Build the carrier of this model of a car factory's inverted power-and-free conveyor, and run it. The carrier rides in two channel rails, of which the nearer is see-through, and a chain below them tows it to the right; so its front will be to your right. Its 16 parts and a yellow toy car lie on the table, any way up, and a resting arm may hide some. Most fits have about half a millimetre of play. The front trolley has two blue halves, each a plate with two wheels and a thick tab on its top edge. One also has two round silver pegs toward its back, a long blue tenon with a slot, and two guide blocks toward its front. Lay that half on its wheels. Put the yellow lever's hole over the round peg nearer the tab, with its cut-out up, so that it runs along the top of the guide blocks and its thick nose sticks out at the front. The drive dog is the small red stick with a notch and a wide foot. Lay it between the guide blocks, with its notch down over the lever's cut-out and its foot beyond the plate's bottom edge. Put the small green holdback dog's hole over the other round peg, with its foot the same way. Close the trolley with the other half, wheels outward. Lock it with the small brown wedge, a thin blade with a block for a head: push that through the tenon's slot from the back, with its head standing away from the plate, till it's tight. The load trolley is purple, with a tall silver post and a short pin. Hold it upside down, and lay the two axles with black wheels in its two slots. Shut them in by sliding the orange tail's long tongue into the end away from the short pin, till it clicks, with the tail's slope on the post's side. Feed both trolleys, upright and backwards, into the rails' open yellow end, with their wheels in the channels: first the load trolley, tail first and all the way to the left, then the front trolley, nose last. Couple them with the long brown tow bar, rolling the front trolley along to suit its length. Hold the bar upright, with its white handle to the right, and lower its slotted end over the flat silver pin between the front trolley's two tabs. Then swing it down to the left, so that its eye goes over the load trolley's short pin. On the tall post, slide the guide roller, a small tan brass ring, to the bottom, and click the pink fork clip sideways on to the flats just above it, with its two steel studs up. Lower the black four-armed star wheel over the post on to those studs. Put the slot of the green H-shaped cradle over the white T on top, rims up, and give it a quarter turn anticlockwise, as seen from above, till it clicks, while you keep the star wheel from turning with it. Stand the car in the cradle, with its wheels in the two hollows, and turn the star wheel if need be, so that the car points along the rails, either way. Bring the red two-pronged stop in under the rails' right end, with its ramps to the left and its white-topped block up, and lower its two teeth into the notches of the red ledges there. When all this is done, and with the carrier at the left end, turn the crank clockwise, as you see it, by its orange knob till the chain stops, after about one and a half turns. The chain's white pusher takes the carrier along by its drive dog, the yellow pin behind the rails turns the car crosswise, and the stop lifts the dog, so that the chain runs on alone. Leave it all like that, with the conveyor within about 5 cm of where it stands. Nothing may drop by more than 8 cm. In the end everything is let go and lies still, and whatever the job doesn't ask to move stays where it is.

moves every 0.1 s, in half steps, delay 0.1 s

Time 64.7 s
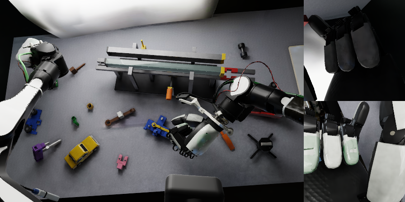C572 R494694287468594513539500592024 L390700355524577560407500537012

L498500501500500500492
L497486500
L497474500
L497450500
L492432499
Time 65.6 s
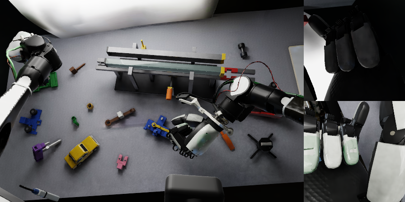C572 R494694287468594513539500592024 L389690355524577560407500537012

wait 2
R513490503490512500500
R522480505480524498500
R535474508479530496500
R540474508479532496500
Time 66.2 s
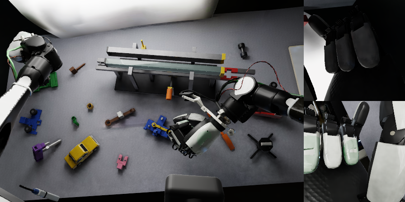C572 R496690288470595507550509586024 L389690355524577560407500537012

R540474508478534495500
R540476508478532495500
R540476508479532496500
R540476508479532496500
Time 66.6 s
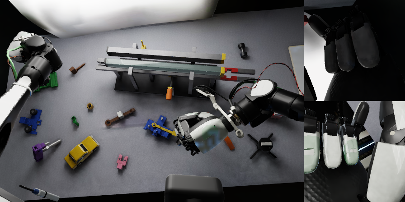C572 R502685289472596497568522570024 L389690355524577560407500537012

R542478507478532495509
R540478508478534495509
R540480508478534495508
R539480507478532495506
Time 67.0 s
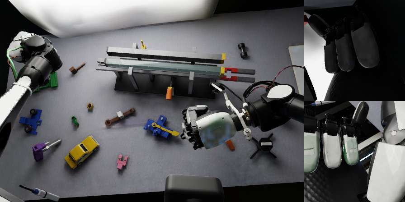C572 R509680291472595486583531546028 L389690355524577560407500537012

R539482507478532495505
R539482507479534496505
R539482507478534495500
R541484506478532495500
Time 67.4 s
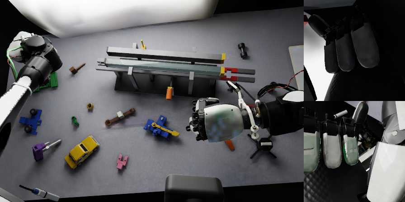C572 R515677292470593478591535524029 L389690355524577560407500537012

R539484507479532496500
R539486507478532495500
R538486508478532495500
R536482512479534496500
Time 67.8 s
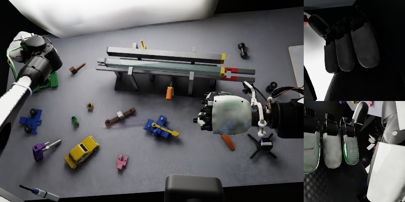C572 R522674293465588468594535494029 L389690355524577560407500537012

R534482511479534496500
R536486509481532495500
R536486509479532496500
R536488509478534495500
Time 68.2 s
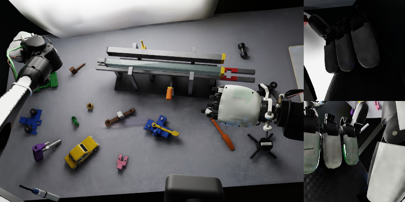C572 R527673294460584463591531472029 L389690355524577560407500537012

R534488511479534496500
R534488511479532496500
R534490511481532495500
R537492514482532494500
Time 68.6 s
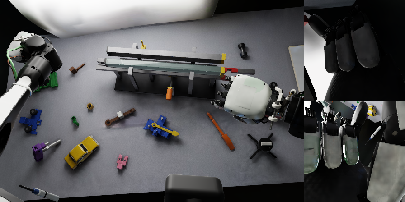C572 R533671296454579459582522448029 L389690355524577560407500537011

R534492511479532496500
R534492513481532495500
R534494516481534495500
R531494516482534497500
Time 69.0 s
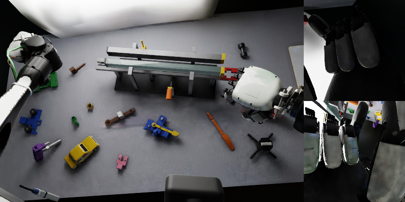C572 R540671296446572457569509428029 L389690355524577560407500537011

R520494512492520499500 L524490514506508498492
R509494508502506499500 L544482526511514494492
L542486523509512492492
L534486516506508492492
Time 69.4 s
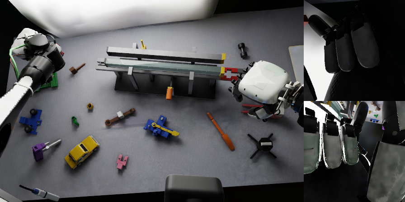C572 R542670298443571459562505422029 L396688359531573561410501544011

L529484513506508495492
L527482514509508495492
L524486511506508495492
L520490509505506496492
